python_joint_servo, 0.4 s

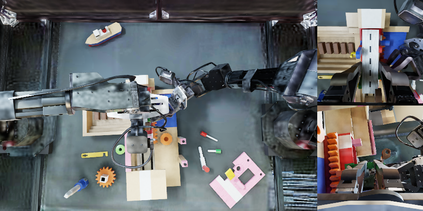R joints -27 32 31 118 82 -61, 33 10 125, -56 82 7, 14 0 99, 13. L joints 8 14 0 -1 76 93, 59 52 144, -2 1 -100, 7 -100 -1, 31. Camera 0 1 699, 12 0 -99, 1 -100 0
right.servo_j([-0.476, 0.562, 0.545, 2.063, 1.428, -1.059])
right.gripper.move(0.013)
left.servo_j([0.144, 0.248, 0.007, -0.021, 1.320, 1.628])
left.gripper.move(0.031)

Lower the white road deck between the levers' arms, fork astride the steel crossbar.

right.gripper.move(0.000)
left.servo_j([0.148, 0.233, -0.036, -0.021, 1.370, 1.629])
left.gripper.move(0.000)
